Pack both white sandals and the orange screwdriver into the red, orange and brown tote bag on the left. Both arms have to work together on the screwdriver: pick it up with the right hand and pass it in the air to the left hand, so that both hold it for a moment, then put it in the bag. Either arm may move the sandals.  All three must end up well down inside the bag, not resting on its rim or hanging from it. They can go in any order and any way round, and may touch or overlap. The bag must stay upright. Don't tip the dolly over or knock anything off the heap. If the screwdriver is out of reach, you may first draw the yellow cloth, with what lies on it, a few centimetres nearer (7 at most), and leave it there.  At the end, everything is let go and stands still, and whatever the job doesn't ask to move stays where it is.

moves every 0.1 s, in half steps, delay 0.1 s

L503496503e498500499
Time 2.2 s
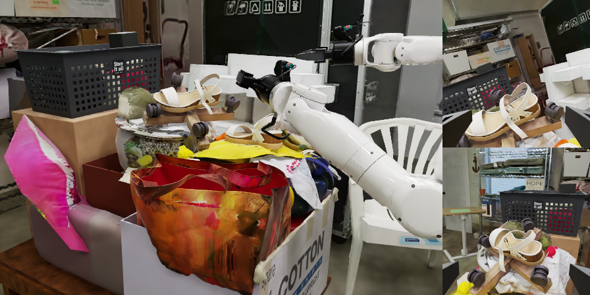C516 R564521569405505530530499595089e702517572 L526533529466485593587532537090e598578417

L510488512504502500500e492498499
L521474525507504498500e484494498
L531468537510504497500e475490499
L541464545510506495500e469486497
L551468551508508495500e463482497
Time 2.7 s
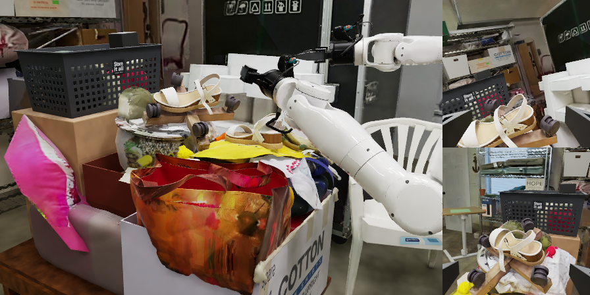C516 R564521569405505530530499595089e702517572 L531527535468480593589526537090e594576417

L553476552507506492500e457480495
L557490553504506489500e455476494
L558512551499504485500e453474493
L554532545494502483500e454470492
L549556540487500482500e455468490
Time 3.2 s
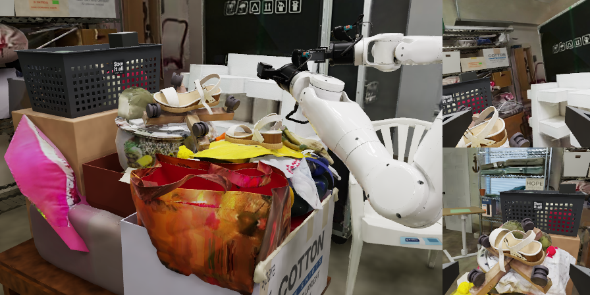C516 R564521569405505530530499595089e702517572 L544528548467482593593512535090e584571415

L541574528481496482500e455466488
L534592517477494483500e458466487
L525604503473492486500e461466485
L515612488471488487500e465466485
L506612477470486489500e469468486
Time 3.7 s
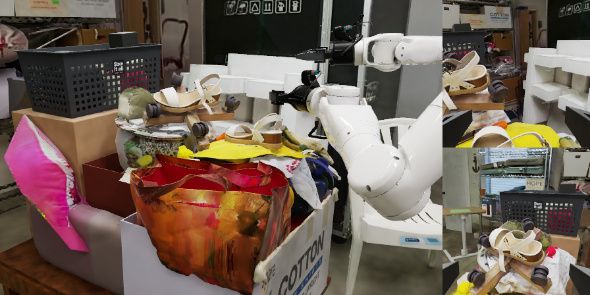C516 R564521569405505530530499595089e702517572 L551553550459508591591504541090e575563412

L501606468470488493500e473470486
L495594462472488496500e477474487
L493576461475488497500e481478489
L497554469484492498500e486482493
L496532482490496498500e491490495
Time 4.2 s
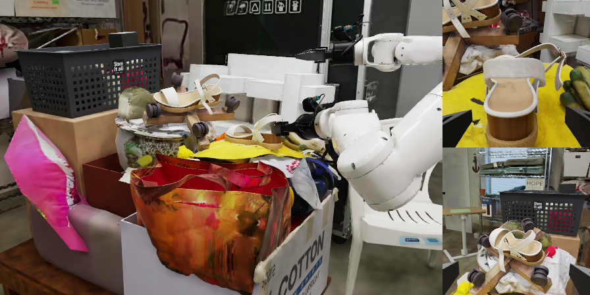C516 R564521569405505530530499595089e702517572 L550575542450530582586509549090e570558410

L496512492e496496499
hold
hold
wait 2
L491504512
L485508524
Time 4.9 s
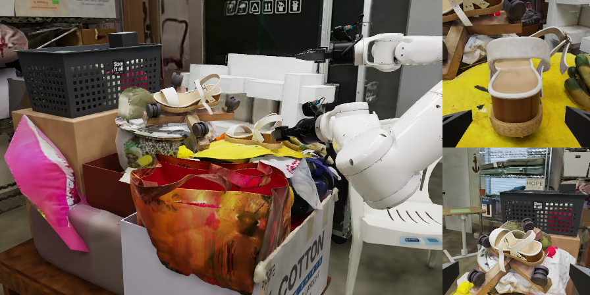C516 R564521569405505530530499595089e702517572 L549577541450532580586510550090e569557411

L475514544501500503500
L468518557
L480512537
L480508535
L474514546
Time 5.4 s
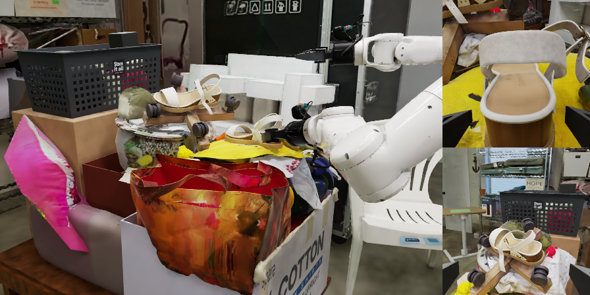C516 R564521569405505530530499595089e702517572 L543581551449531581586510550090e569557419

L474512546
L482508538
L491504524
L497502514
L500500506502500501460
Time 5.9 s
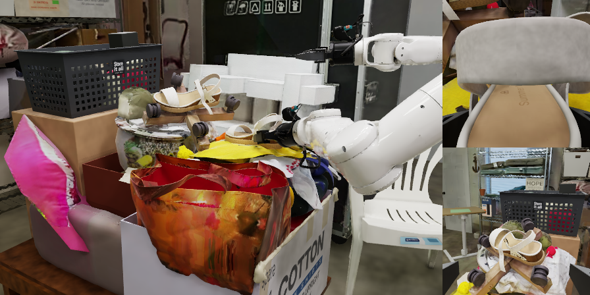C516 R564521569405505530530499595089e702517572 L538584558449531580586510550090e569557425

L500500504500500500460
L503500503500500500460
L503500503500500500460
L504500501501500498460
L504500501501500498460
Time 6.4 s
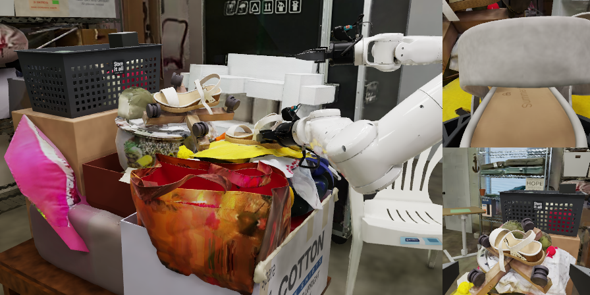C516 R564521569405505530530499595089e702517572 L538584558449531580586511551064e569557426

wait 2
L503484499
L503470497
L497442490
L488416485
L484404475
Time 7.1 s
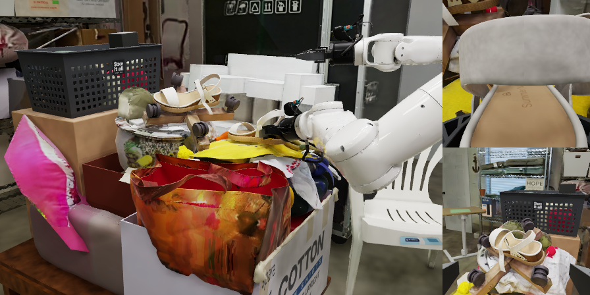C516 R564521569405505530530499595089e702517572 L540576557450533580586510550064e567555424

L483408466
L482428468
L485444477
L490468488
L491480497
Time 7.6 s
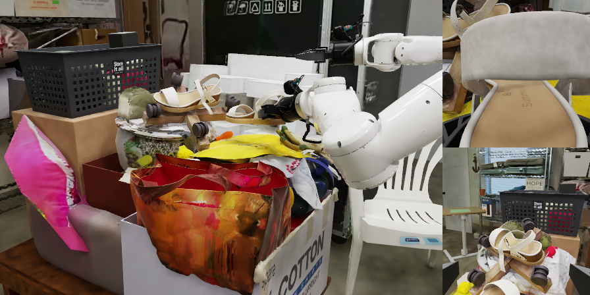C516 R564521569405505530530499595089e702517572 L538563551450532580586510550064e564552419

L492490499
L492490499
L492490499
L492490499
L494492498
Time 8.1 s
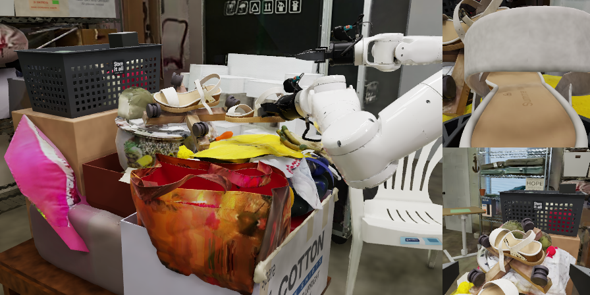C516 R564521569405505530530499595089e702517572 L538562551449531580586510550064e564551419

L496496499
hold
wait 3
L493490485501496498490
L486482469500494496490
L474472437497488490490
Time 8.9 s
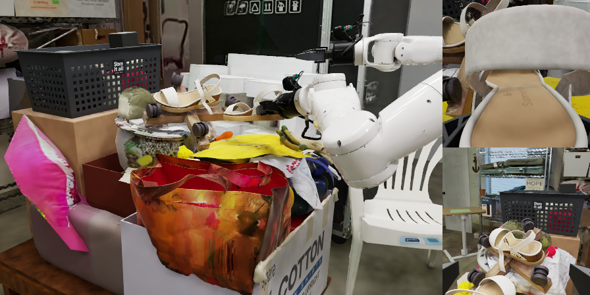C516 R564521569405505530530499595089e702517572 L536559548448531579585509553064e564551416

L465464415497482486490
L457456403499478485490
L456458400499478485490
L448468400497476484490
L443476400496474482490
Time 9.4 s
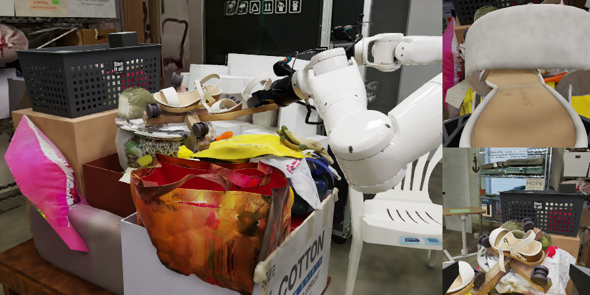C516 R564521569405505530530499595089e702517572 L525549524438541568574499568064e563548405

L436488402495470479490
L434494403497470480490
L430504406497470480490
L425510404496468477490
L429520416495470475490
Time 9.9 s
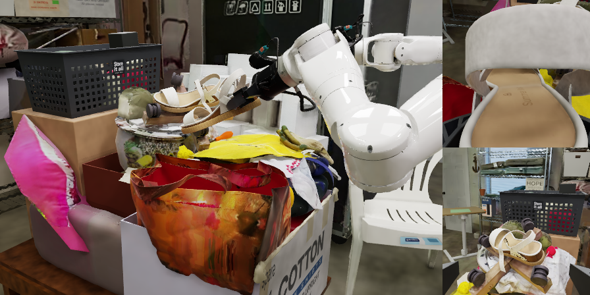C516 R564521569405505530530499595089e702517572 L508548500432556548552489585064e563544398

L434522424496472475490
L448540445497476473490e491474490
L457554456496480471490e489474496
L467568473495484468490
L472574483497486467490
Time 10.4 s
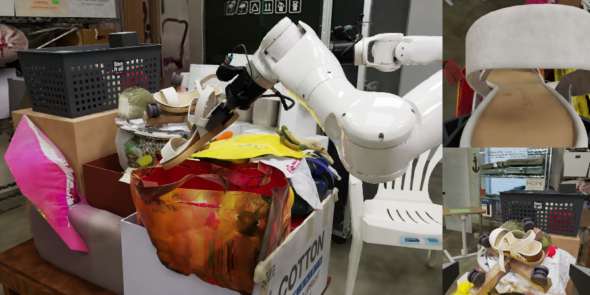C516 R564521569405505530530499595089e702517572 L495559486440573532529482594064e561539397

L482584496498490465490
L484584496497490467490e487486523
L482586502494492470490e485482529
L477582504493492474490
L481576512493494478490
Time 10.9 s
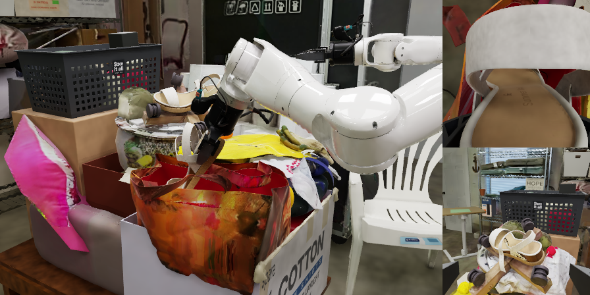C516 R564521569405505530530499595089e702517572 L489580484459588524514480597064e559538404

L486574520492498480490
L485572522492500482490
L485570522491498484490e489482564
L490558520492498486490e491478559
L488544515493500491490
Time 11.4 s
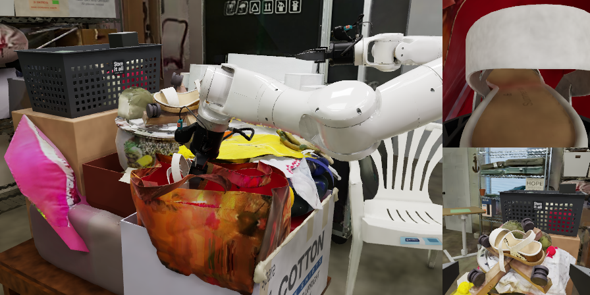C516 R564521569405505530530499595089e702517572 L485598488473595517509485599064e557537418

L494522511496500494490
L504510506
L505502504501502498520
L503504503501502498520
L503504503501502498517
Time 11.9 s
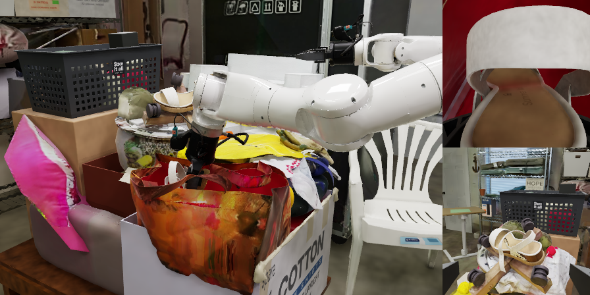C516 R564521569405505530530499595089e702517572 L484600489475595515508486599080e556536423

L504506501
L504504501
L504504500
L503504499
R493508502504498495500 L508482496
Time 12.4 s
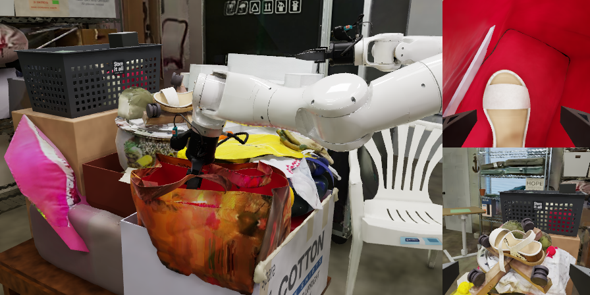C516 R564521569405505530530499595089e701517572 L484600490475596516509486599082e556535422

R488516504508496490500 L512460492
R476526506515492482490 L519422488501502503500
R469536510521490478490 L525394486503504503500
R465538513522488476487 L535384498507516509492e486450433
R466542511522488474492 L544390508510526512492e489442426
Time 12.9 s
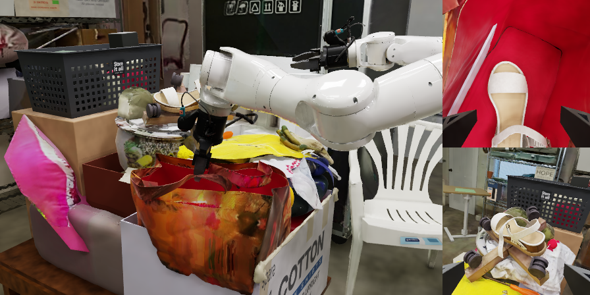C516 R559529571405518524521481596077e697518574 L492582489476595519514484598080e555532415

R465538513522490474488 L553416513507532515486
R464540510522488474492 L557438523507534515490
R464540510522488476488 L570470535506538513485
R464542512522490474492 L574488536504538512489e504480467
R464540510522488474489 L576498537501536513485e502478473
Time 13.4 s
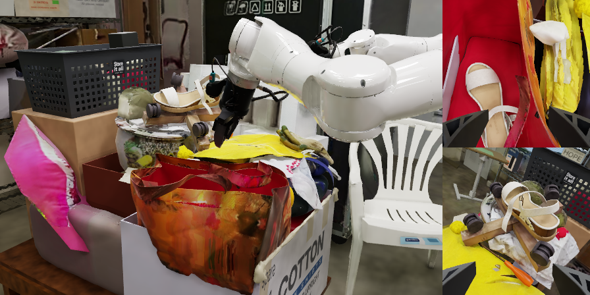C516 R550540574409536520504458590058e686518575 L509569497474590533546481587057e555526404

R462538510522488474492 L570494535500536517490
R465542513522490474488 L578498542503536516484
R464540510522488474492 L587510547503536514489
R464542510522488474489 L593534549503530510486
R464540512524488475492 L595550554502524507492e499516521
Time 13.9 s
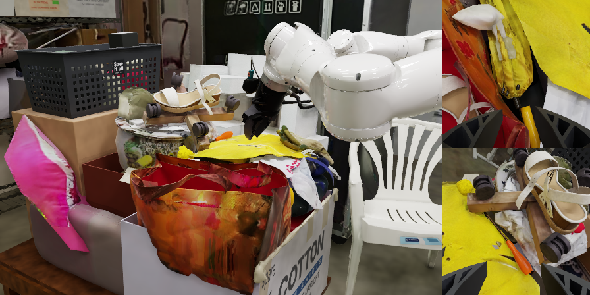C516 R542551577417552520482442579041e673516576 L528570508472586544572488569034e555526402

R464542510524488475488 L597562555502518507489e499522532
R465542513522490474492 L591562553502514507493
R466542511523488472489 L576552543501512503493
R466540511525488473492 L559542530499508502500
R464538512524488475488 L529518515
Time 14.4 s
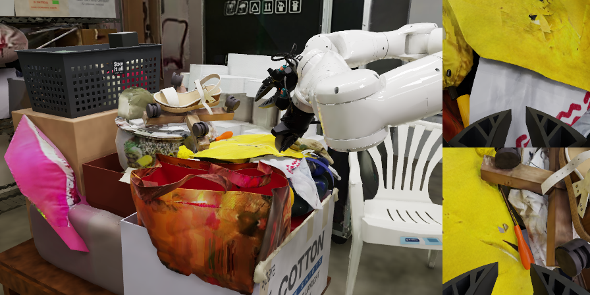C516 R534562580429566524459433563023e656510572 L547583519473584548579491560021e555532409

R464542510522488474492 L513508505
R465542513525490473489
R464540512525488473493
R458552514521490478494
R457566523517494483500
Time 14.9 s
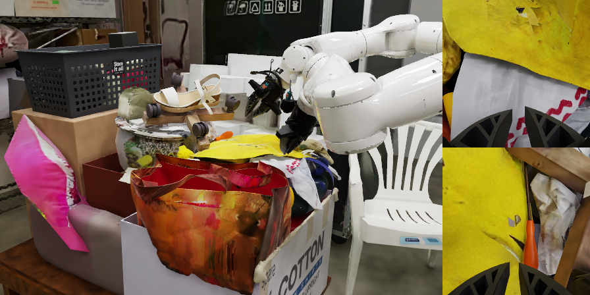C516 R524573583442575532439434544006e639508564 L549584520474584548580491560021e556533410

R470568517509496488500
R478554513
R488526510
R497510503
hold
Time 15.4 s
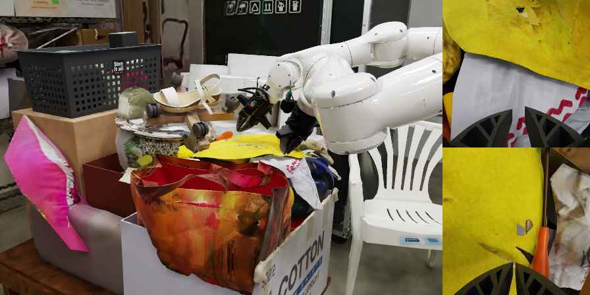C516 R520584586445577533435436541003e630513557 L549584520474584548580491560021e556533410

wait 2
R500518500 L500518500
R500534500 L500536500
R501546498 L505548498
R499544497 L505550498
R501536498 L505542498
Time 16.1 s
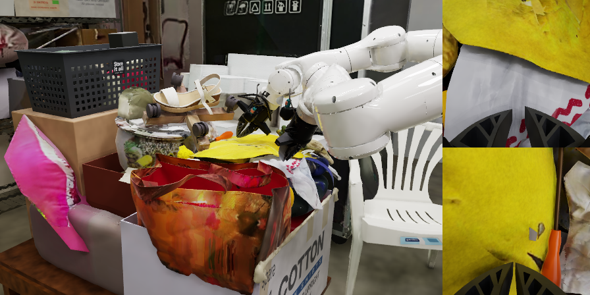C516 R519591586445577534435436540003e629516556 L548591520473583548580491560021e557536410

R501530498 L505534498
R507518494 L505524498
R516516487 L506516496
R524514481 L512514492
R525514477497498497505 L516512487
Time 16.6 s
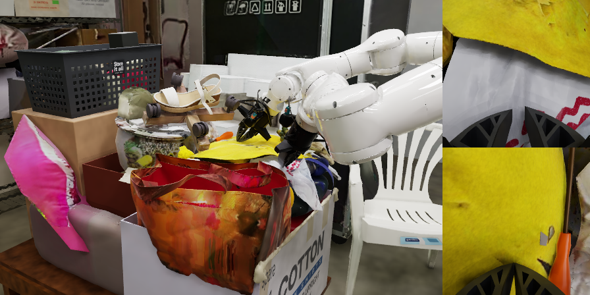C516 R520593585444575535436434540001e630517557 L548594521472583549579491560021e557537410

R527514480497498497505 L516512485
R528514483497500497505 L511512487
R531514486497500497505 L508512490
R530514488497500497505 L505512491
R532516488497500497505 L505510493
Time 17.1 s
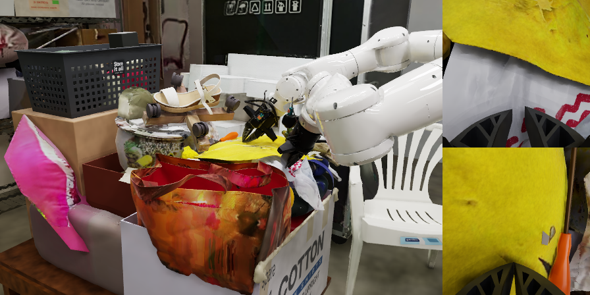C516 R525592583444575535436434539002e635516561 L550594520473583549580491560021e557538409

R532516488 L505510493
R532516488 L505510493
R531516490 L505510493
R531516490 L505510493
R533516493 L505510493
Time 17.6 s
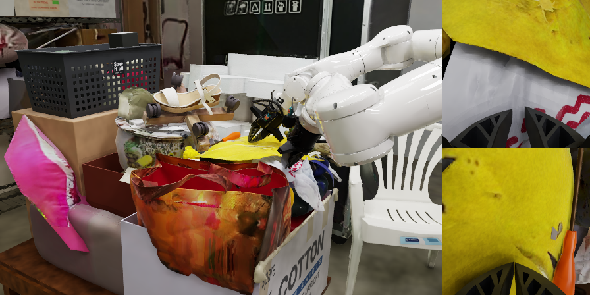C516 R530592582443575535436434539002e639515564 L550594520473583549580491560021e557538409

R524518494 L504510495
R517518495 L504510495
R512500496 L504508495
R512484496 L502508494
R503470514494502500507 L504490495
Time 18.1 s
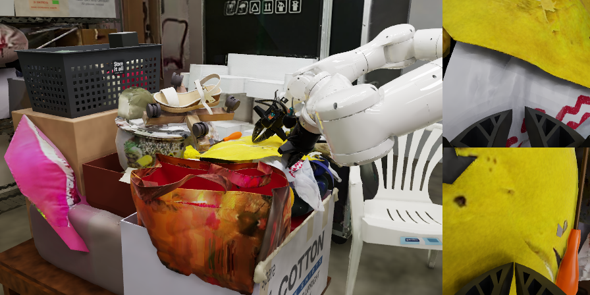C516 R533591580445576534435435540004e641514565 L550594519473583549580491560021e557537409

R492458533492502504506 L504470495
R487470563488506508515 L496428499503506503500
R482486578485508512512 L486394503508512507500
R486502589486510510518 L475380504513520511506
R483502586486510510512 L473378503516526514506
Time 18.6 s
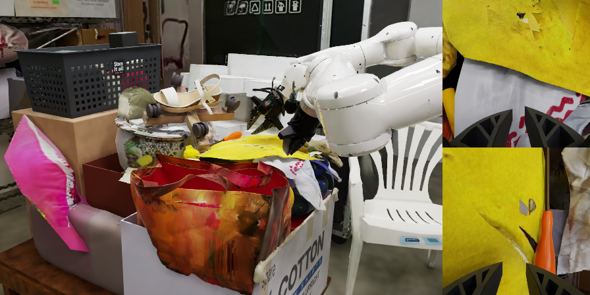C516 R530586595441575528441436548025e642513566 L550579519477582553585491551023e556531405

R485502565488506508513 L470378500515526516507
R488502549491506507507 L470378500515526516500
R494502523495504502500 L470380500515526516506
R498500506 L471382498515526516505e502442465
R498500495 L475408499513518511505e502442471
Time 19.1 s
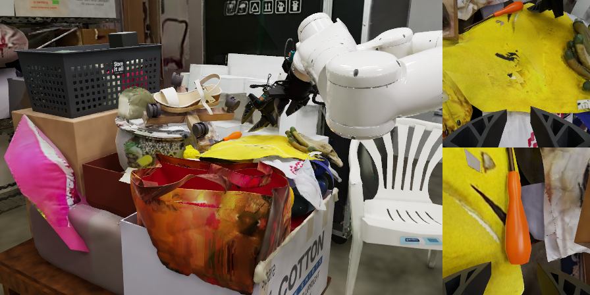C516 R527586605438574526446436555038e639516564 L546551519484571568596497526033e556522398

L476430495508512512500
L488462498504506506500
L494482500
L497492501
L497492501
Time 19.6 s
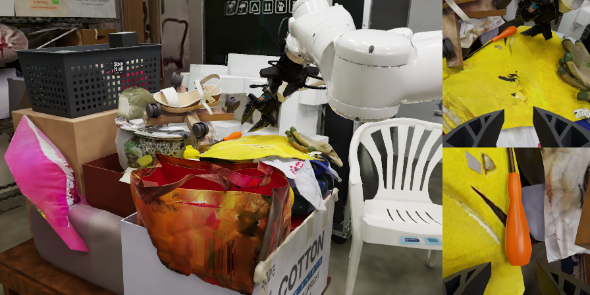C516 R527586605438574525446436555038e639516564 L543543518484568571598500522035e556516394

L497492501
L500492500
L500494500
hold
hold
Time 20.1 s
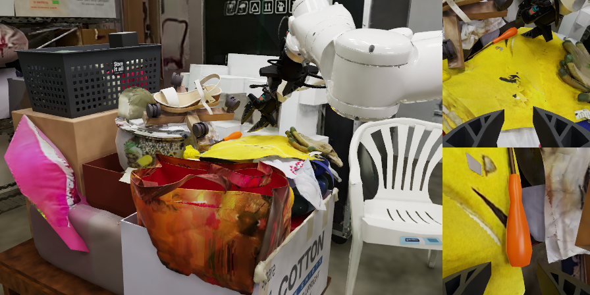C516 R527586605438575525446436555038e638517563 L543542519484568571598500522035e556516394

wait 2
R490506503498498506500
R481510506496494511500
R476522513497496509500
R473526516497498508500
R473526509
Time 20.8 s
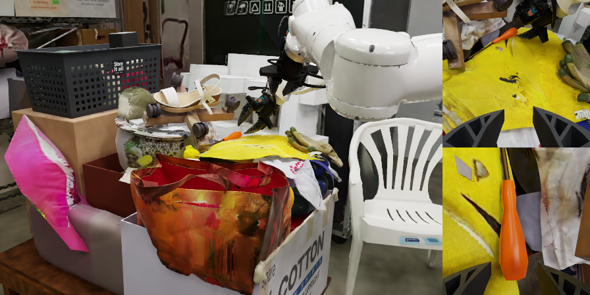C516 R522589606432571520448434554038e635521560 L543542519484568572598500522035e556516394

R481524510
R488514508
R493508506
R499506504501502498462
R501504503501502498462
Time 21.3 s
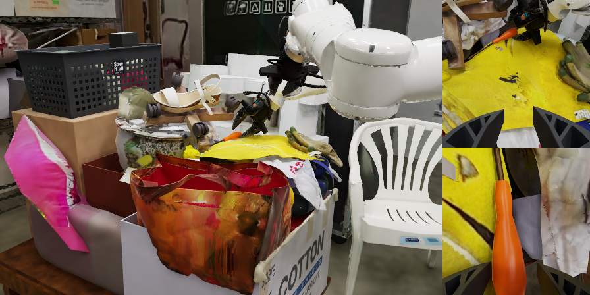C516 R519592607432571521448434555026e627526552 L543542519484568572598500522035e556516394

R501502503500500500474
R503502503500500500474
R503502503500500500474
hold
hold
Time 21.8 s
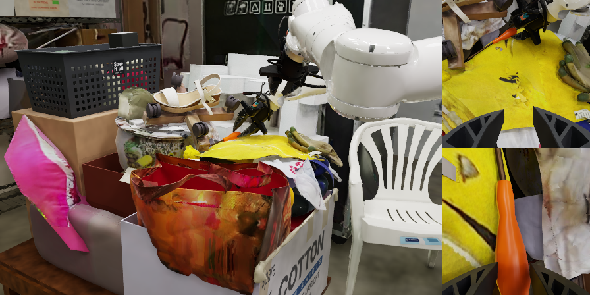C516 R519592607432571521448434555026e629525554 L543542519484568572598500522035e556516394

R515488495
R526476486
R541454470503488510490
R548444458505478517490
R553448456499472519490
